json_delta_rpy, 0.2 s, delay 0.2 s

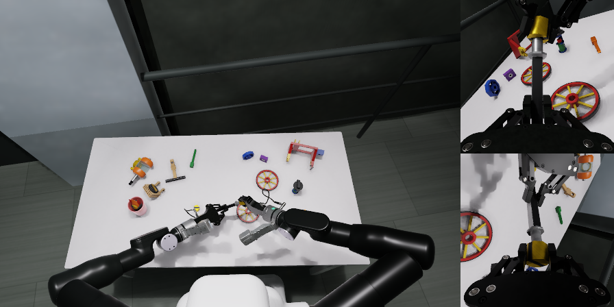R 402 -73 183, 52 55 -65, 44 48 76, 25. L 398 4 130, 50 -83 -25, -83 -37 -41, 12. Camera 50 -2 1277, 46 -3 -89, -6 -100 0

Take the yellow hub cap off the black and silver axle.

{"right": {"position": {"x": 0.5, "y": 0.6, "z": 0.8}, "rotation": {"roll": -1.2, "pitch": 6.9, "yaw": -3.3}, "grip": 0.13}, "left": {"grip": 0.00}}
